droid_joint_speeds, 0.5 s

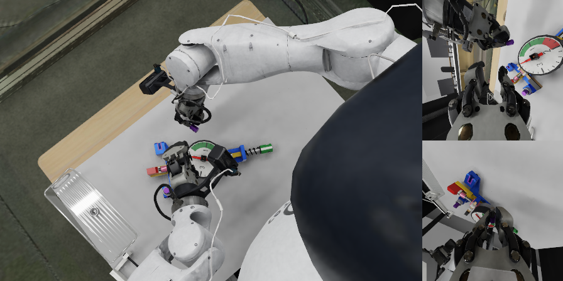R joints -23 -77 1 -56 8 24 63, 405 -15 109, -17 29 -94, 20 -93 -32, 10. L joints 53 -47 1 -115 111 15 -49, 341 52 197, 75 -39 -53, -61 -12 -78, 29. Camera 189 84 1082, 14 -12 -98, -63 -78 0

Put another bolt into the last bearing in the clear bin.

[-0.10, 0.01, 0.29, 0.16, 0.36, 0.17, 0.10, 1.00, 0.00, 0.00, 0.00, 0.00, -0.01, 0.00, 0.01, 0.77]
